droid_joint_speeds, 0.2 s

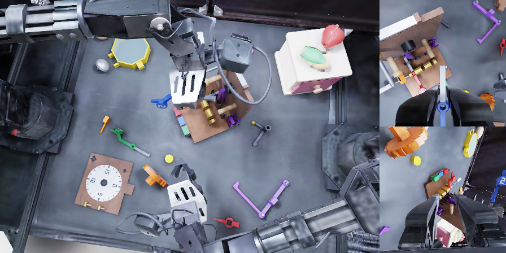R joints 31 30 -11 -52 84 17, -92 11 143, 73 30 -61, 54 30 79, 25. L joints 13 12 -12 -13 72 9, 58 -8 223, -15 -32 -94, -98 -4 17, 7. Camera -128 -18 718, 23 4 -97, 13 -99 -1

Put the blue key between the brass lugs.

[-0.06, -0.02, 0.09, -0.01, -0.06, 0.10, 0.63, 0.04, -0.10, 0.58, -0.44, -0.52, -0.16, 1.00]
